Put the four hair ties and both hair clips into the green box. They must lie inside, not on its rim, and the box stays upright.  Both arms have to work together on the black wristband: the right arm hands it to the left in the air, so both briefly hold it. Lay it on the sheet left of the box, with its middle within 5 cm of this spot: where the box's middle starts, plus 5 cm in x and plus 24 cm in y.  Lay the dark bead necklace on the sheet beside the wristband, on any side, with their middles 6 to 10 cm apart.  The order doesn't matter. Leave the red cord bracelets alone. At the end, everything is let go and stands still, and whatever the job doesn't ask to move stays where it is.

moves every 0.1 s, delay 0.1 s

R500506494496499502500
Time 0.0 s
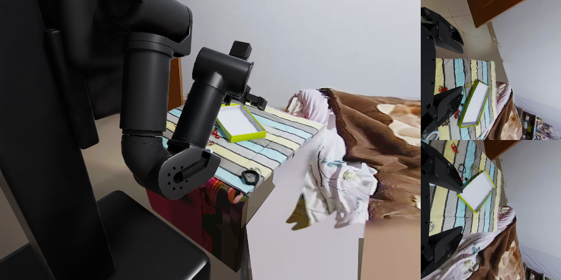C532 R533602466541560569585502448083e477588360 L449600539561558554567497426082e355589461

R501512489492499504500
R505517483488499505500
R506520480486499507500
R510526472482499508500e561479485
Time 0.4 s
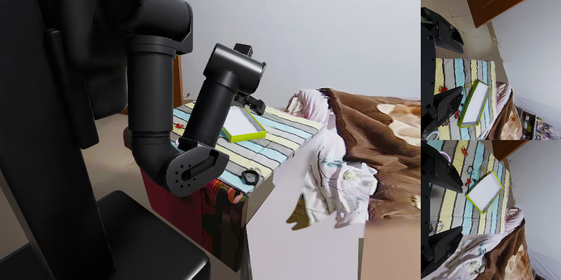C532 R531607463535569563587502450083e484588363 L449600539561558554567497426082e355589461

R510529470481499509500e564469479
R509531469480499509500e563461476
R507530472481498508500
R501527477483497508500
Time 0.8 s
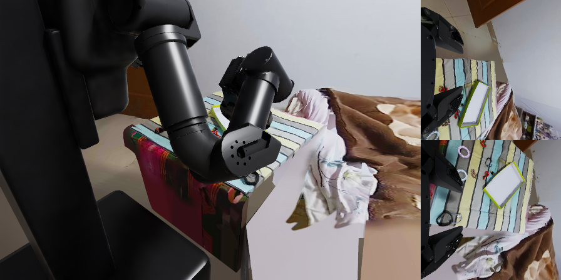C532 R533617452524586545588500452083e507577356 L449600539561558554567497426082e355589461

R503526478484498508500
R502527478484498508500e541461500
R503525479485498507500e539462504
R502516486490499504500
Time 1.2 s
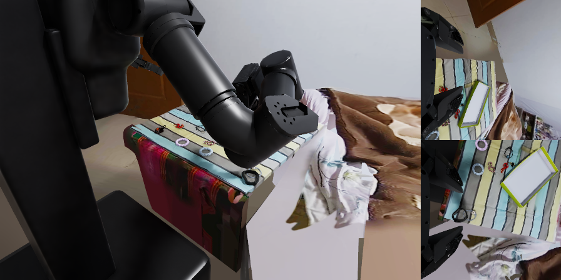C532 R534628443512596524589500455083e522565356 L449600539561558554567497426082e355589461

R501514490492499504500
R501514490492499504500
R503513490492499503500e516487511
R501511492493499503500e515486510
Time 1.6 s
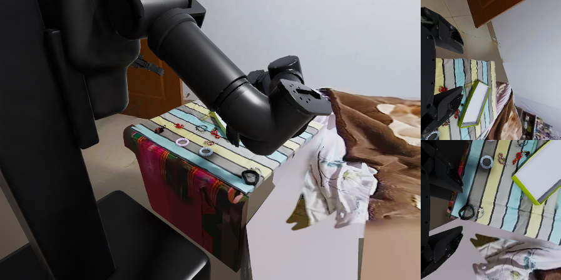C532 R534634438506599512590500457083e529560359 L449600539561558554567497426082e355589461

R502506495496499502500
R500505496497499502500
R501505496496500501500
R501506497496500501500e507494507
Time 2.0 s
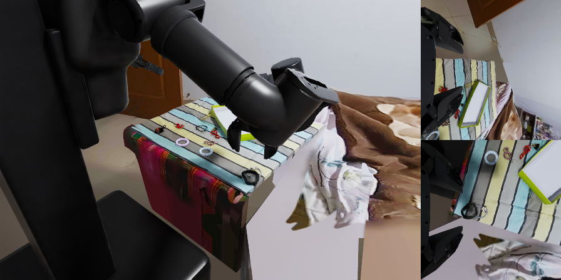C532 R534637436503600506591500458083e532556362 L449600539561558554567497426082e355589461

R500506498497499502500e507493506
R503505496497499501500
R501505496497500501500
R500504498498500501500
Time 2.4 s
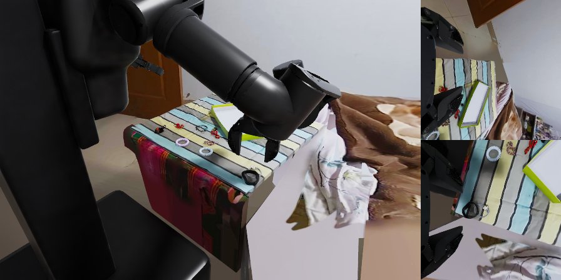C532 R534639434501600501591500458083e534555365 L449600539561558554567497426082e355589461

R500502499
Re503495501
Re503495501
hold
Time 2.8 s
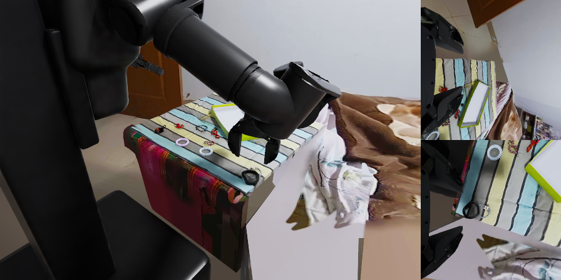C532 R534640434500600500591500458083e535555365 L449600539561558554567497426082e355589461

hold
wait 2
R500507500
R499514499
R497524497
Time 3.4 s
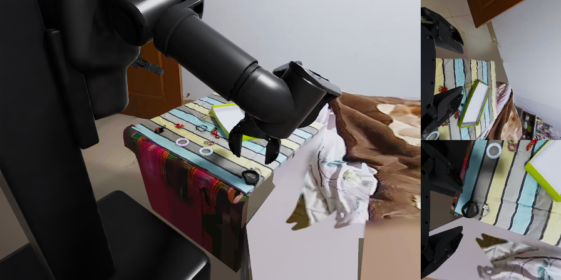C532 R535641434501600500591499459083e535555366 L449600539561558554567497426082e355589461

R497530496
R497526496e497507503
R497520497e500502503
R500515498
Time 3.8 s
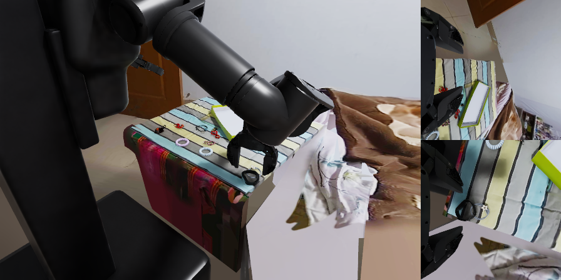C532 R534652433500600500591500459083e532559366 L449600539561558554567497426082e355589461

R499512499
R499507500
R498504499
R499503499499500501460
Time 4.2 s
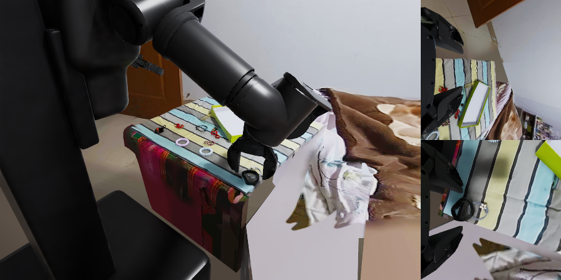C532 R534655433501600500591499459083e532560367 L449600539561558554567497426082e355589461

R498502499500500501460e503497501
R499501500500500500460e503496500
R501500499500500500460
R499500500500500500460
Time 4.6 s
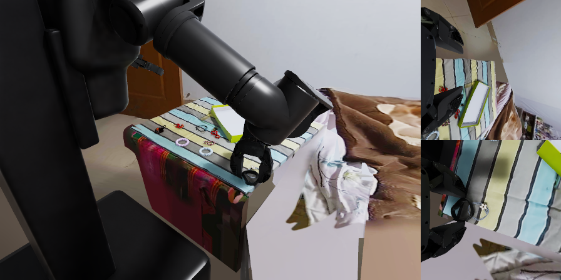C532 R534656433500600500591500459059e533559367 L449600539561558554567497426082e355589461

R500500500500500500460
R499500500500500500460
R499487501
R498474502
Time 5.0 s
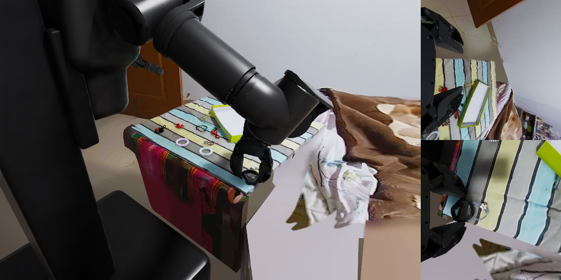C532 R534655433500600500591500458059e533559367 L449600539561558554567497426082e355589461

R499468508
R498468512
R498482508
R501495503
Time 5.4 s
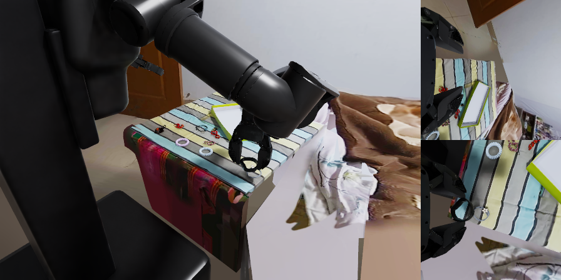C532 R532644436500600500591500458059e535555367 L449600539561558554567497426082e356589461

hold
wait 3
R496495508505498501490 L506503497493502499500
R491489516510496503490 L511505494486504497500
R487483523515494504490 L515502497484503495500e525508534
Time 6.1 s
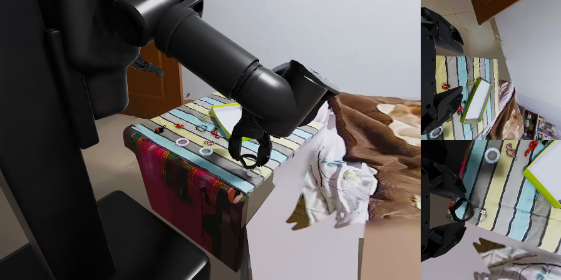C532 R531642438499600505592503460059e535554366 L450602536563561547565491425082e359591464

R486481526517494504490 L514503500483503495500
R485480527518494504490 L514506496481505496500
R484480528518493504490 L514505497481504496500e494492538
R483481527518493504490 L516505495482505496500e485488534
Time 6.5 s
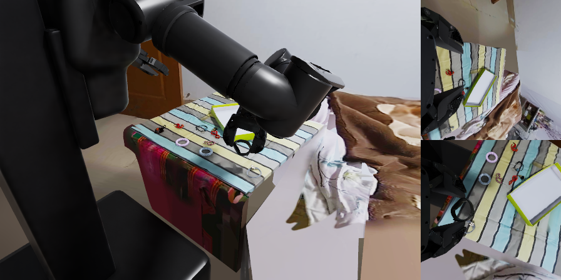C532 R526634449491595529594517471059e534550360 L456604534569566528560468427082e365592477

R482481527518494504490 L515508493482505496500
R482483527517494504490 L515508492481505496500
R482485528517493504490 L515507492481505496500e489485529
R481487529518493504490 L515507494482505497500e487482530
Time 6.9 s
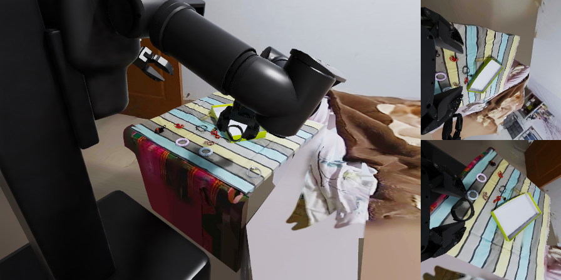C532 R520627462483584551595528486059e533547354 L463606531575566504552445435082e362588489

R481489529518493505490 L513509493482505498500
R480491529517493505490 L515508492482505497500
R481493529517494505490 L516506493482505496500
R480495529517494506490 L515505492482505496500e504487525
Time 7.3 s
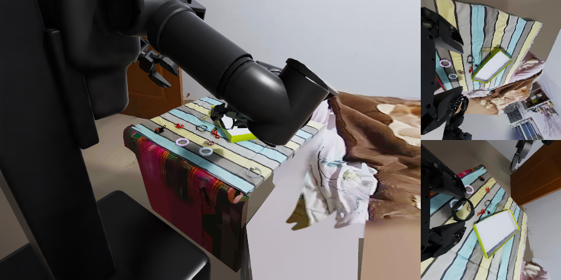C532 R513622474472567569594534505059e529551353 L468609528578560482545427448082e361583499

R481496530517494506490 L515505492482505496500e504485526
R482496531518494505490 L513508493482505498500
R483495531518494505490 L514507491482505497500
R483496531517494505490 L515504491482504496500
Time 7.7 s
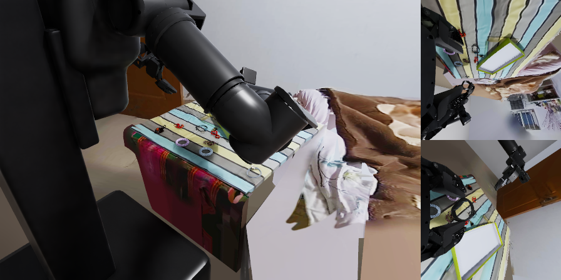C532 R505619487460544580590537524059e523563356 L474611524579548462537413467082e366578508

R484496532517495505490 L516504490481505496500e523489521
R484496531518495505490 L516503490481505496500e525486523
R484497531518494504490 L513506492483505498500
R485497531517494504490 L514505489483505497500
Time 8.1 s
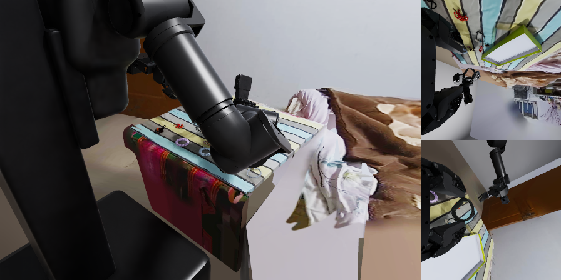C532 R498617500450520585584534542059e516576365 L480612520579530446529405490082e376575515

R485496532517494505490 L517503488483505497500
R492499519510497503490e483518527 L511501494490503499500e524487513
R496501513506498502490e487512520 L513501491496502500500e512492507
R497498512507498502490 L514504488498501500500
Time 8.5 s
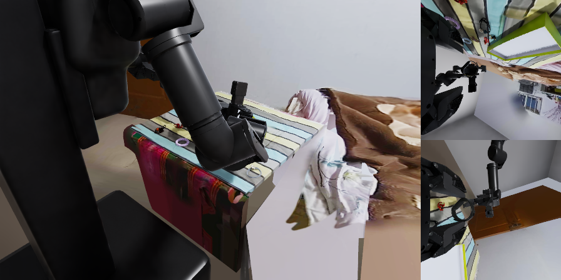C532 R492616510444501583579529554059e508586378 L486613516577516438525403507082e389572520

R495497514507498502490 L516505484497501500500
R498500508504499501490 L510501492
R500500503 L508501494e501496504
L509501494e500495504
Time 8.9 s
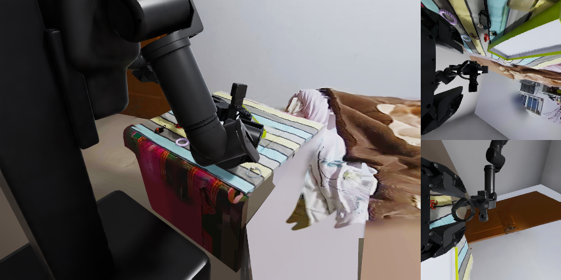C532 R491615513442493581577526558059e505588385 L491614512576513437525404510082e392572519

L506504491
L506503493
L506500495
L505500495
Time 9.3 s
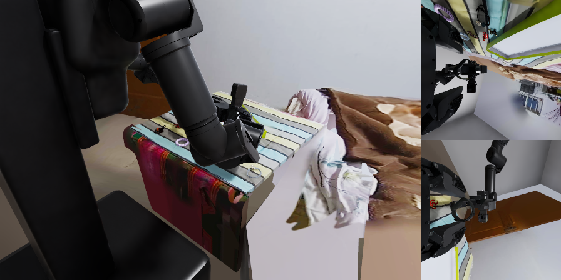C532 R491615513442493581577526558059e505589385 L493615510576514437525404509082e392572520

L505501495e500496504
L505501495e500495505
L503502495
L502501497500501500460
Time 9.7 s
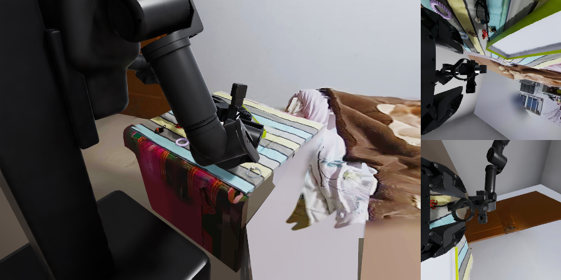C532 R491615513442493581577526558059e505589385 L495615508576514437525404510082e392571520

L501500499500500500460
L501500500500500500460
L500500500500500500460
L500499500500500499460
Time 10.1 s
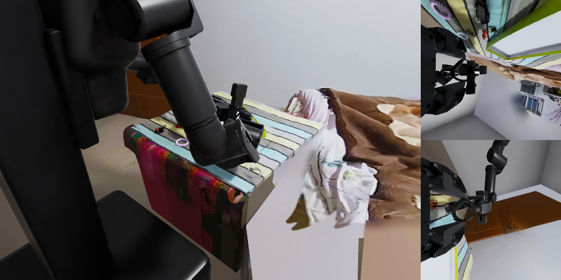C532 R491615513442493581577526558059e505589385 L496616508576514436526404509060e392571520

L501499500500500499460
L501499500500500500460
hold
hold
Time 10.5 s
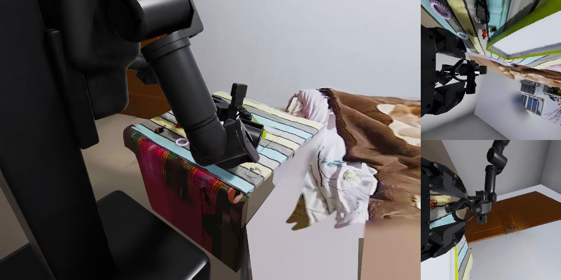C532 R491615513442493581577526558059e505589385 L496616508576514436525404509060e393571520

hold
hold
R500501500500500500516
R500501500500500500516
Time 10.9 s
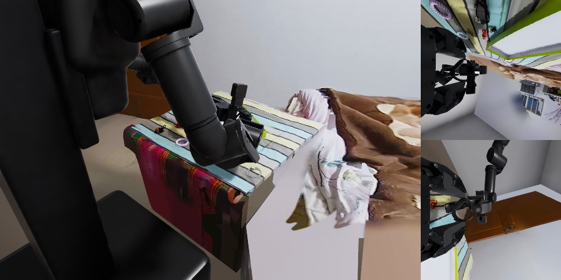C532 R491615513442493581577526558060e505589385 L496616508576514436526404509060e393571520

R500501500500500500514
R501500500500500500508
R501500500
hold
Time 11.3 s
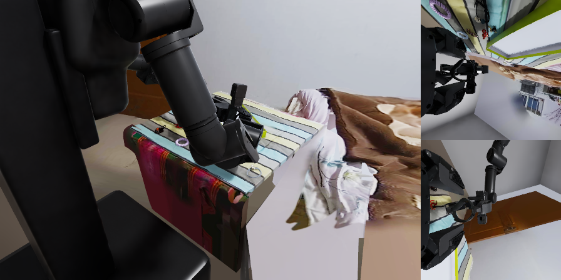C532 R490615513442493581577526558074e505589385 L496616508576514436525404509060e393571520

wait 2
R506501492 L493499506
R512502484 L486498512
R518505476497501498500 L481503522504501502490
R520505472496502498500 L479507526508502504490
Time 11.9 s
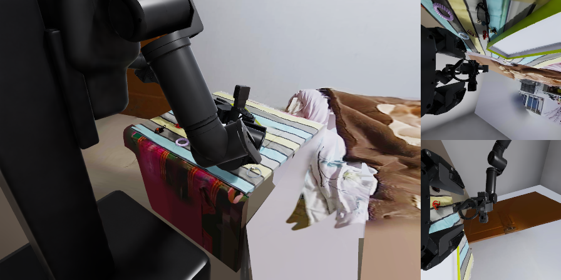C532 R493615509442493581577526558075e506587381 L493615511576514436525404509060e391569522

R520506471490503496491 L484508526513502506490
R518509472485504494491 L487510523516503508490
R516506473484504493492 L492509521517503507490e493481514
R514506474484504494500 L494509521517503507490e494480514
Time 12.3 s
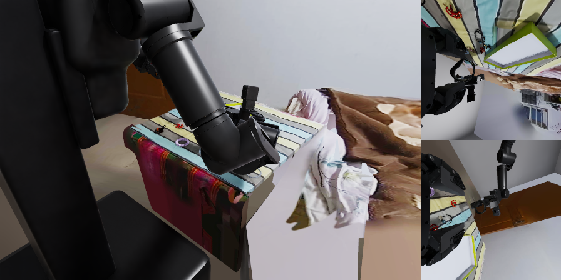C532 R502619498446511584582530549068e513580369 L487619520571533438534407490060e389564526

R514507474483503494500 L492514519517504509490
R514509474483503493500 L495514519517504508490
R515509474483504493500 L497514520517504508490
R514509474483504493500 L496515520517504508490
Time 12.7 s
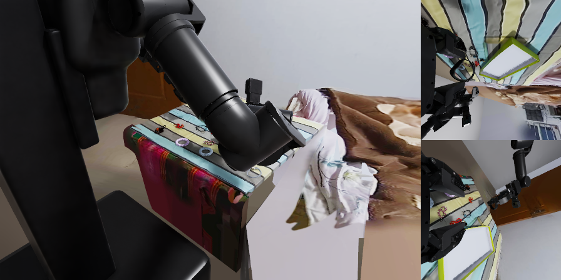C532 R509623488454537581588533535066e521568359 L484625529563555446544417466060e388558530

R515509475483503493500 L497514520517504508490
R515509475483504493500e510481494 L497514519517504508490
R516509475483504493500e509485497 L497514519517504507490
R515509475483504493500 L497514519517504507490
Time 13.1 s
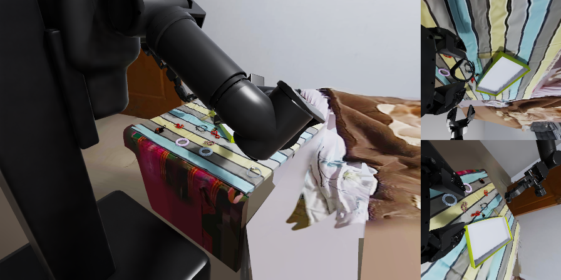C532 R516628477463560571592532521066e526559355 L483631537553574459550433445060e390555532

R517509476483504493500 L497515519517504508490
R517507477483503493500 L497514518517504508490
R518508477483504492500 L497515517517504508490
R518508477483504492500 L497516517517504508490
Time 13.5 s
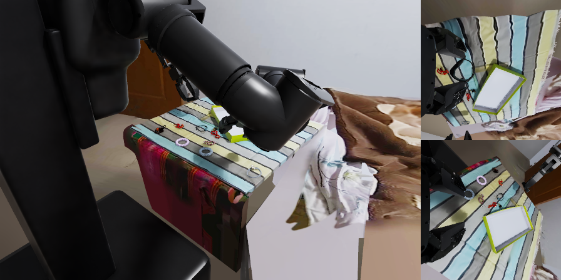C532 R522633466474580554596526507066e530555357 L481637545542588476554455428060e392554532

R516509476483504493500 L497517516517504508490
R518508477484504493500 L497517515517504508490
R519509477483504494500 L496518515517504508490
R519510477483504494500 L496520514516504508490
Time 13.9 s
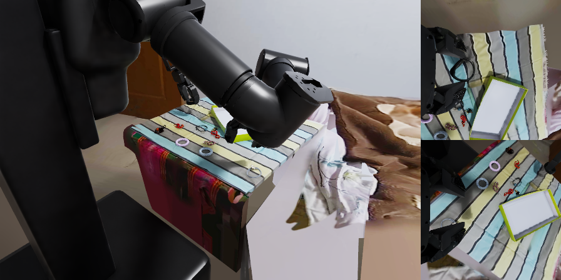C532 R529637455486593533598517495066e532558364 L480644553530595498553481418060e394555531

R518511478483505493500e508504526 L495523513512503506490
R518512477483505493500e515490524 L495526513509503505490
R521513476483504493500 L494522511505501503490
R518513477484504494500 L495516507
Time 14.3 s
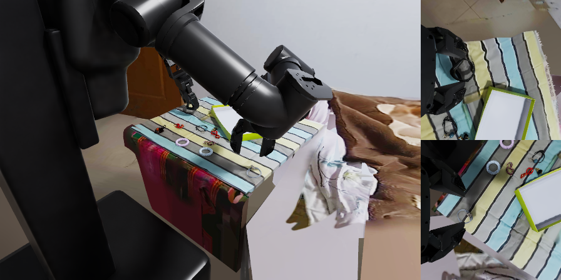C532 R535642446496599510599505486066e535560374 L479652559523596513551499414060e398557530

R509508488492502497500 L496508504500500500518
R504503496 L497504501500500501518
L499502500500500501516
L498502500500500500509
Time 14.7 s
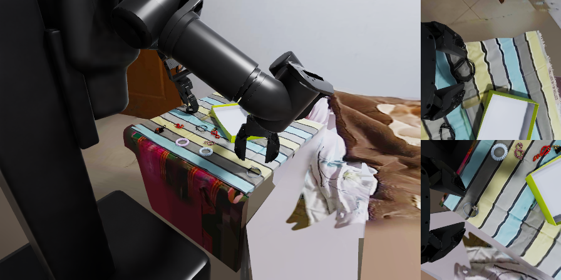C532 R538645442500600500599500484066e537559378 L478655560523597513551500414072e399557529

L498501501
L498501501
L498502500
L498502500
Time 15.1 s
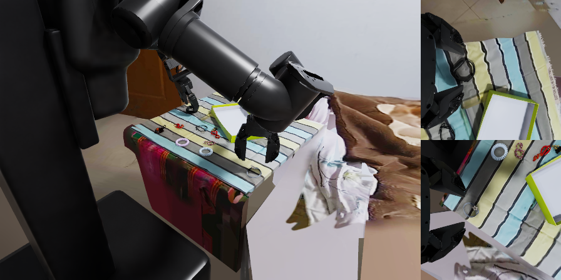C532 R539644442500600500599500484066e537559378 L478655560523596513551500414078e398557530

L497494499
L496486499
Re508487500 L495474499501500499500
Re509483500 L493465499502500498500
L495469498501500497500
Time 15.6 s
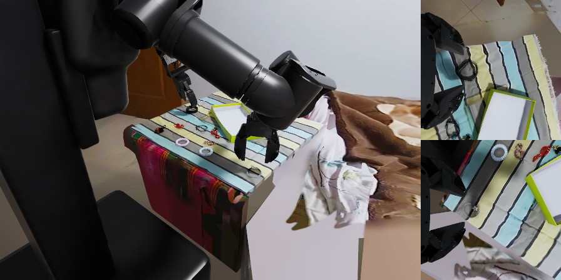C532 R538644441500600500599500483066e538557378 L476648560523596514551501414078e394556531

L494474497501500497500
L494477497
Re507487501 L495480499501500498500
Re508485501 L497483499
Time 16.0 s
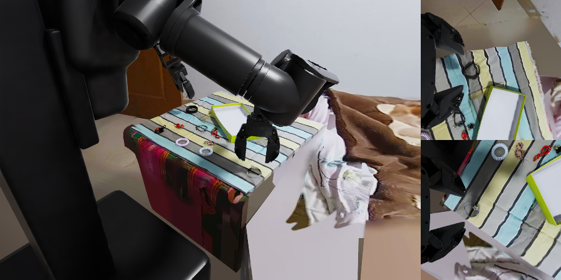C532 R538644442500600500599500484066e539555378 L474637559526595516551500414078e387554532

L496486499
L498491499500501499500
L498492500
Re505491502 L498493501501500499500
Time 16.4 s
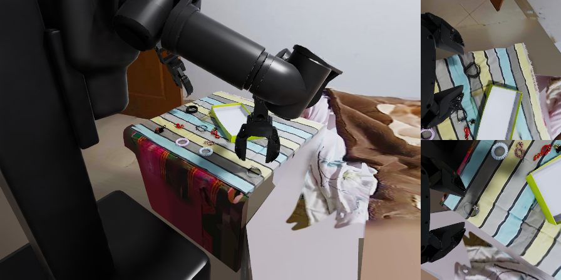C532 R539644441500600500599500484066e541551378 L473632558528595516551500414078e384553533

Re505489502 L498493500
L499493500
L499494499
L498493500501500499500
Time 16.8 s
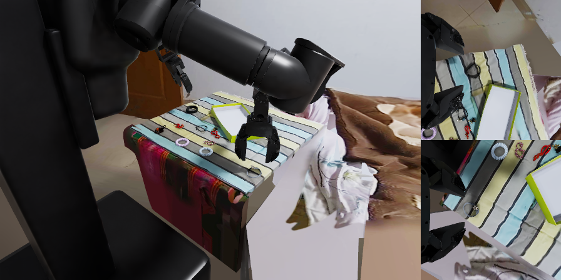C532 R539644441500600500599500484066e542548378 L473630558529594517551500414078e382552533

L499494501
Re503493502 L499497501
Re503493502
hold
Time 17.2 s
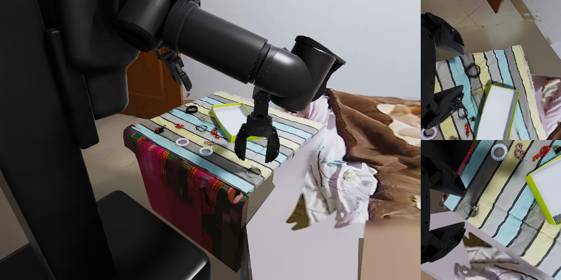C532 R539644442500600500599500484066e542547378 L472628558530594518551500414078e381551533

hold
hold
hold
R500509500
R500517500
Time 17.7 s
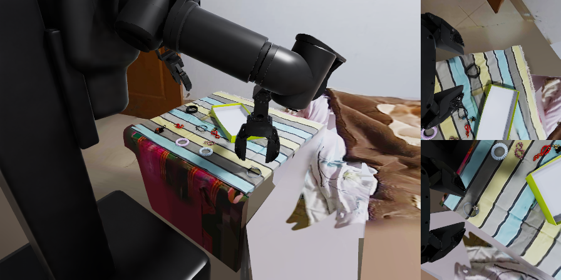C532 R539645442500600500599500484066e543547378 L472628558530594518551500414078e381551533

R498522499
R499523499
R499518498
R498513498
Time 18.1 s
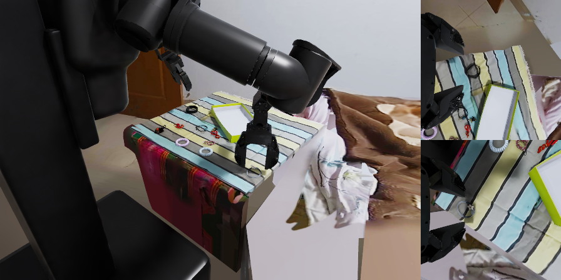C532 R539653442500600500599500484066e542550380 L472628558530594518551500414078e381551533

R499508499
R499505499e502497504
R500503499499501500460e502496503
R502501499499501500460
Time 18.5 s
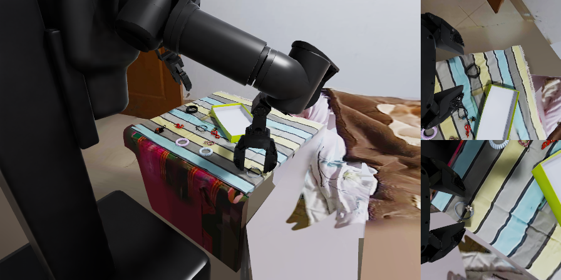C532 R538655442500600500599500484063e542550380 L472628558530594518551500414078e381551533

R502501500500500500460
R499501500500500500460
R500501499500500499460
R499501499500500500460
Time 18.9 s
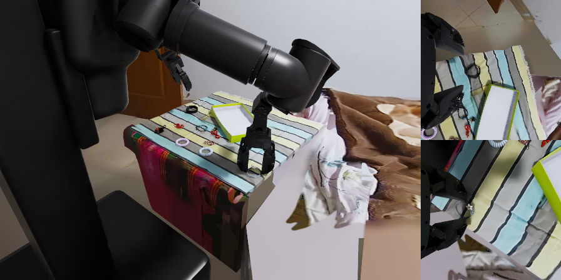C532 R539655442500600500599500483047e542550381 L472628558530594518551500414078e381551533

R499488500
R500475502
R502468510
R501468514
